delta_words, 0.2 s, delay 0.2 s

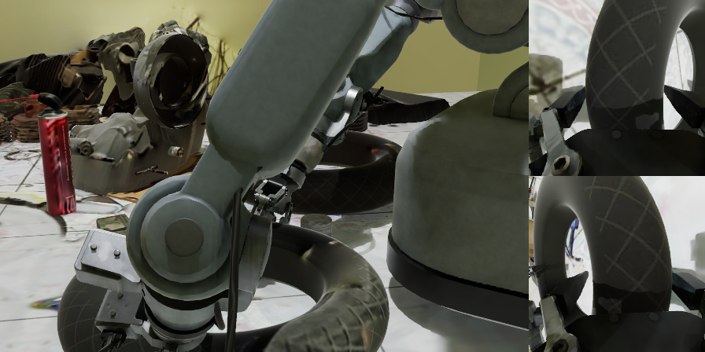R -20 431 944, -41 74 -53, 18 63 75, 99. L -100 433 633, -15 80 58, 21 -55 81, 99. Camera 475, 0 31 95, 100 0 0

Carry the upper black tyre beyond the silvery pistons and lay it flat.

R right 2 tipaway 0 open 2 L right 2 down 2 near 2 tipaway 0 open 2
